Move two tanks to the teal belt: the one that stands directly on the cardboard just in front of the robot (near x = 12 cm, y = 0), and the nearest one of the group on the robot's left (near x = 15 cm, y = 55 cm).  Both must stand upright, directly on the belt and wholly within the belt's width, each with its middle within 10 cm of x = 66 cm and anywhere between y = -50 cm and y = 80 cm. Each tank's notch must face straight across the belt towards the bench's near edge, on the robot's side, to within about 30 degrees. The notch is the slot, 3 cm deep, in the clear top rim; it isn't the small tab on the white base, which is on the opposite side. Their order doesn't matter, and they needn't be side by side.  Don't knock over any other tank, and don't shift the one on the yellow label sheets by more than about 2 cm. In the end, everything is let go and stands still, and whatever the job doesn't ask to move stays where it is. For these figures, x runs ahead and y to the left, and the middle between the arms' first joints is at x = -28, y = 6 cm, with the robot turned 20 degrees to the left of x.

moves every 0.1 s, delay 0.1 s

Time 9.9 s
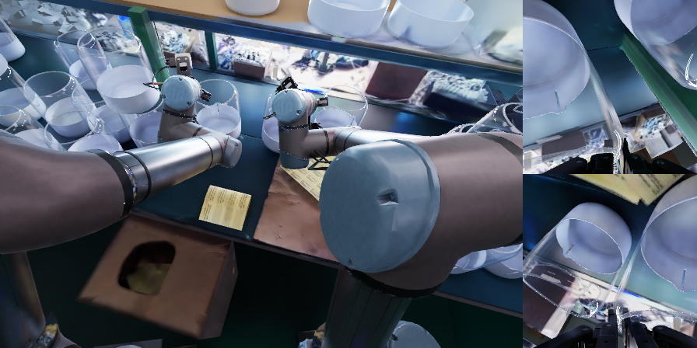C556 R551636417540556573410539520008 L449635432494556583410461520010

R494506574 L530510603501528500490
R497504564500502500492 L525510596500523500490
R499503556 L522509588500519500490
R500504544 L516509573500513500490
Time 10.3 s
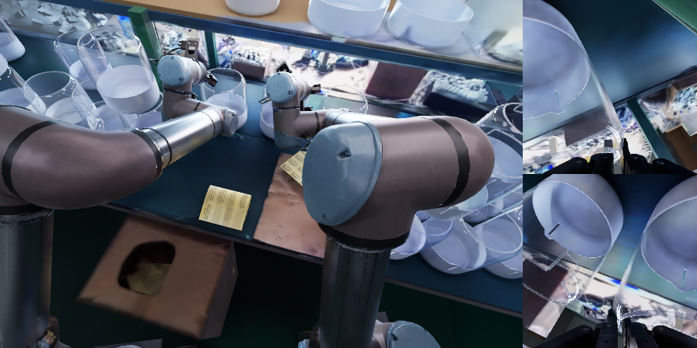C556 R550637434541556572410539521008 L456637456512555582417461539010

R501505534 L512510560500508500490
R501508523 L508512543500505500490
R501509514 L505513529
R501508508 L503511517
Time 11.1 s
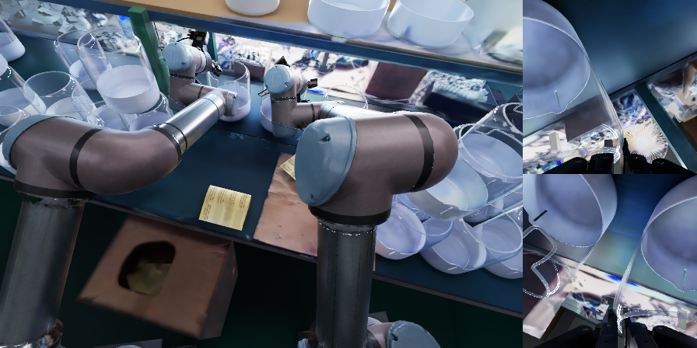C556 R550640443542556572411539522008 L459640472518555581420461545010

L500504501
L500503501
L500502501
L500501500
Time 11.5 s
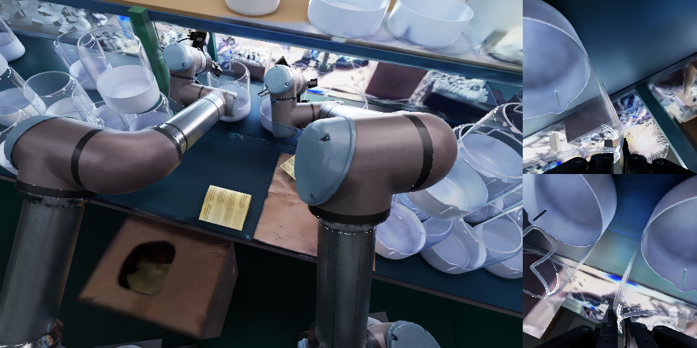C556 R550640443542556572411539522008 L459641472519555581420461545010

hold
hold
hold
R500500500500500500537 L500500500500500500535
R500500500500500500537 L500500500500500500535
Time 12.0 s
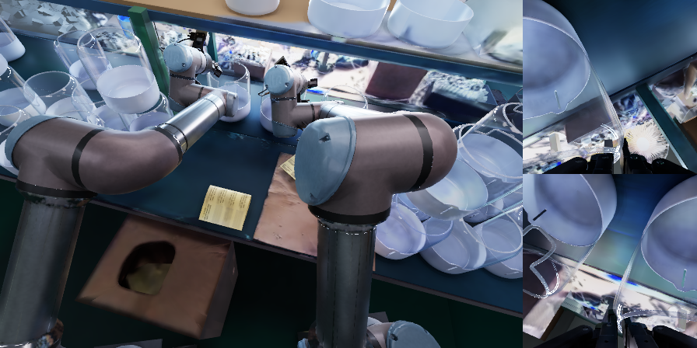C556 R550640443542556572411539522008 L459641472519555581420461545010

R500500500500500500537 L500500500500500500535
R500500500500500500537 L500500500500500500535
R500501499500500500529 L500500500500500500524
R500501499500500500514 L500500500500500500509
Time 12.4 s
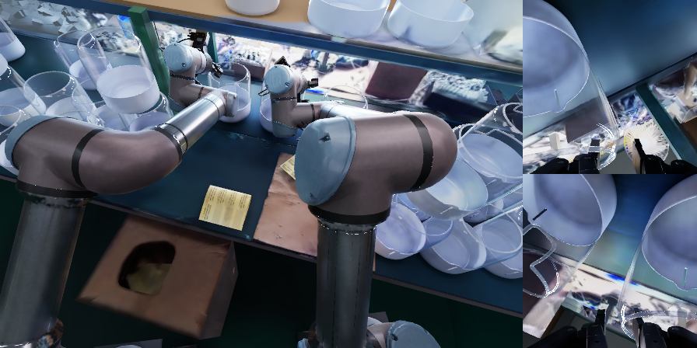C556 R550640443542556572411539522038 L459641472519555581420461545040

R498498496 L499497496
R496495493 L498494492
R491487484501500500500 L496486482501500499500
R486479476502499499500 L494477472502501499500
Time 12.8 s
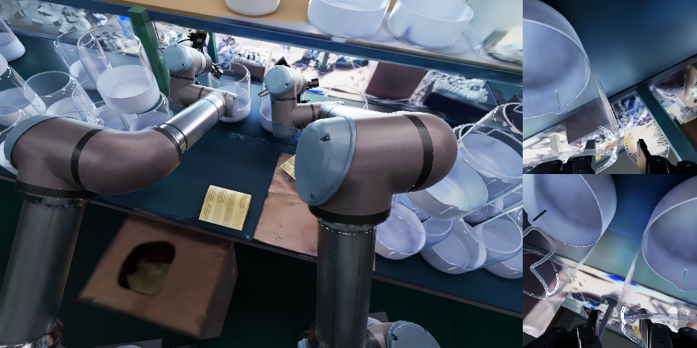C556 R549640443542556572411539522045 L459641471519556581420461545045

R479474462507497498500 L494473457507503496500
R474471452512495497500 L494471444511505494500
R471475443512495497500 L496475435511505494500
R470480438511496497500 L498480430509504495500
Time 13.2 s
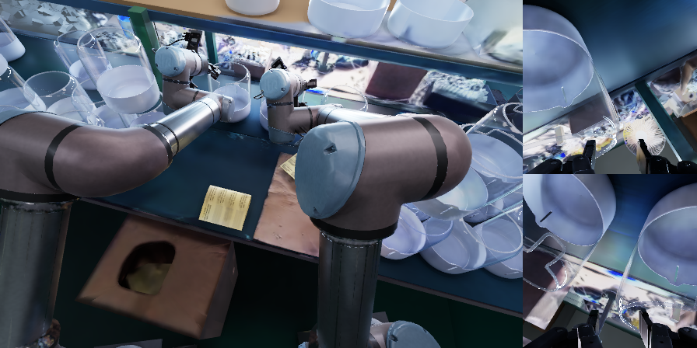C556 R545635435541552575411539522045 L458636463522551583420461545045

R474486442507497498500 L499486435506503497500
R477491448504498499500 L501491442504502498500
R483494458 L503494453
R486496466 L503496463
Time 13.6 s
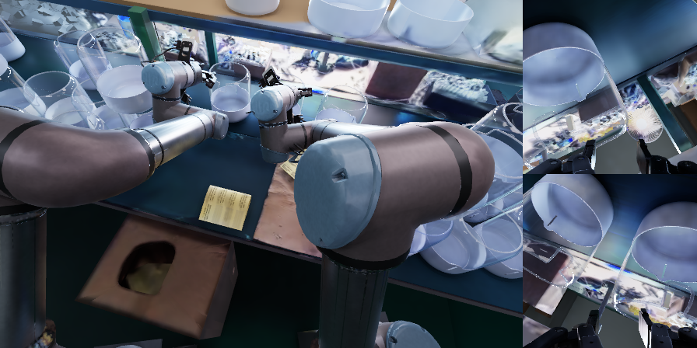C556 R538631420540545580411539522045 L457632446526545585420461545045

R491497477 L502497475
R494498486 L502498485
R497499492 L501498492
R498499496 L501498496
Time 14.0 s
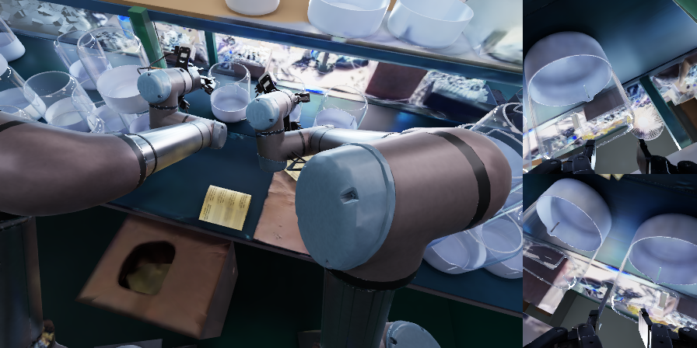C556 R536631415539545580411539522045 L458632440526545586420461545045

R499499498 L501498498
R499498498 L501498499
hold
hold
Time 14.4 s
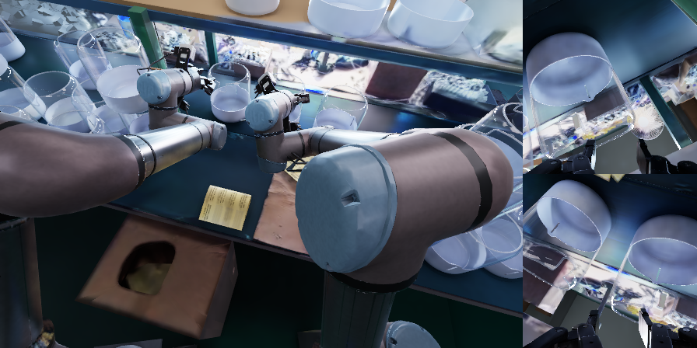C556 R536631414539545580411539522045 L458631439526545586420461545045

hold
hold
hold
hold
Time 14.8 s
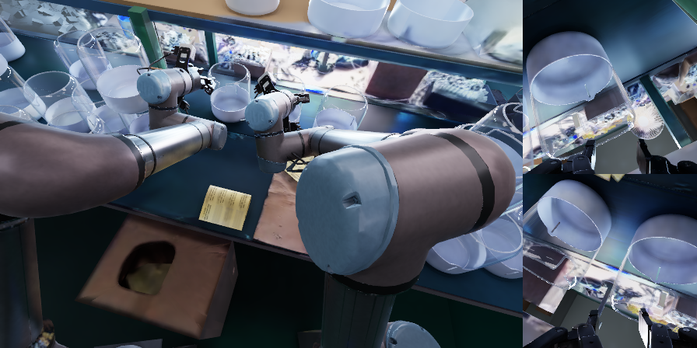C556 R536630414539545580411539522045 L458631439526545586420461545045

hold
hold
hold
hold
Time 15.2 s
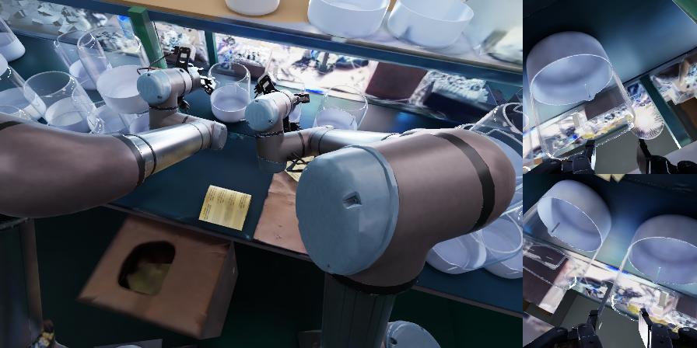C556 R536630414539545580411539522045 L458631439526545586420461545045

hold
hold
hold
hold
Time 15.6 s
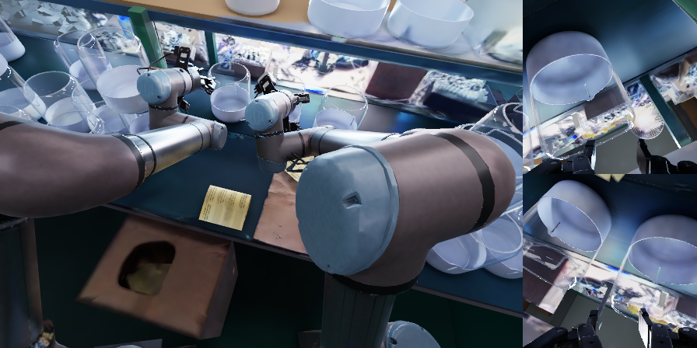C556 R536630414539545580411539522045 L458631439526544586420461545045

hold
hold
hold
hold
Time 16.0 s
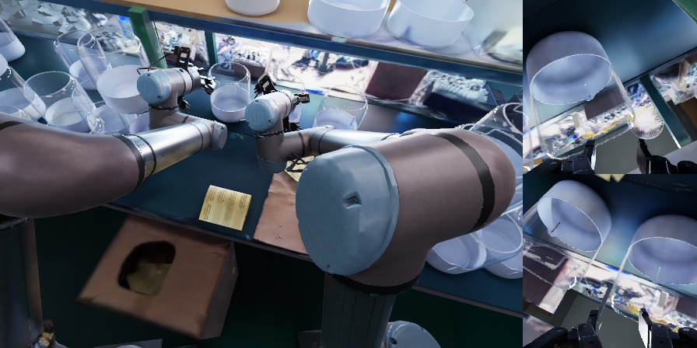C556 R536630414539545580411539522045 L458631439526545586420461545045

done
